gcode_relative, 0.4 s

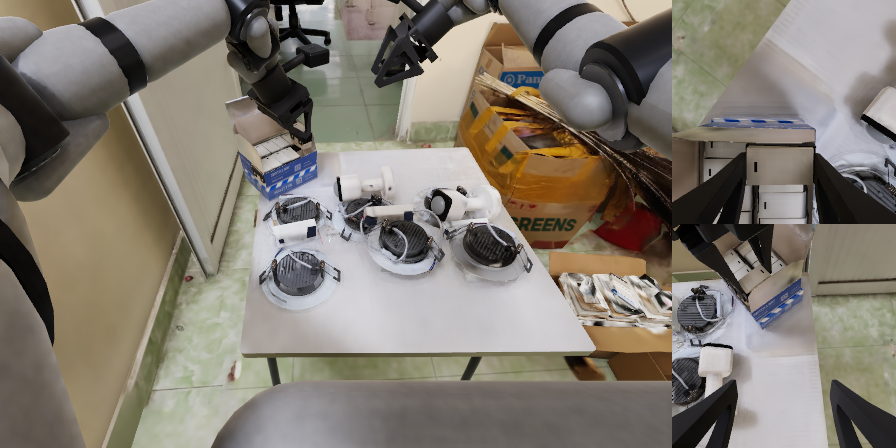R 669 -19 197, -5 70 -71, 100 2 -5, 60. L 622 130 117, 28 -32 -90, -76 -65 -1, 42. Base. Camera 63 58 439, 69 0 -72, 0 -100 0

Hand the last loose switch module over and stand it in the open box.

T1 G91 G1 X0.0 Y0.0 Z0.0 A0.0 B0.0 C0.0 S61.0
T2 G91 G1 X-1.4 Y0.2 Z-13.1 A-0.1 B0.2 C0.0 S0.0
